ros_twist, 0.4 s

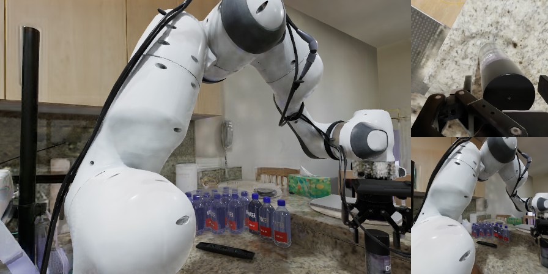R 607 -117 145, -2 0 -100, -48 88 1, 80. Camera -79 -286 417, 62 79 3, 79 -62 -3

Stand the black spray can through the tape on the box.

twist: {linear: {x: -0.001, y: -0.001, z: 0.000}, angular: {x: 0.00, y: 0.00, z: 0.00}}
gripper: {position: 0.080}
